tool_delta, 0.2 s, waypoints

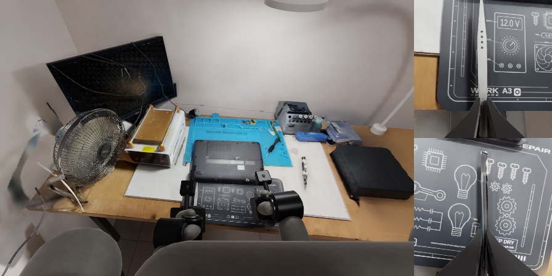R 185 653 311, 3 91 41, 99 -7 9, 4. L -43 650 288, 13 83 55, 99 -11 -7, 6. Base. Camera 690, 0 72 70, 100 0 0

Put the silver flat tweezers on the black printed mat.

R497494506500500500496 L496498507500500501494 B500500500
